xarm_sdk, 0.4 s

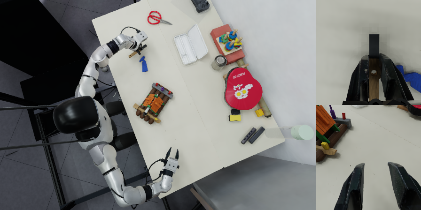R 293 -248 120, 59 72 -37, 77 -63 0, 30. L 352 387 44, 49 13 -86, 25 -97 0, 13. Camera 240 -160 1040, 7 17 -98, 93 -37 0
right.set_servo_cartesian([293.5, -248.2, 119.9, -179.9, -68.2, 50.7])
right.set_gripper_position(313)
left.set_servo_cartesian([352.5, 387.1, 44.4, -179.8, -30.2, 14.6])
left.set_gripper_position(130)

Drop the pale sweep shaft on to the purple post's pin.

right.set_servo_cartesian([293.5, -248.4, 120.1, -180.1, -68.2, 50.9])
right.set_gripper_position(324)
left.set_servo_cartesian([353.0, 379.9, 55.0, -179.9, -30.3, 9.3])
left.set_gripper_position(0)
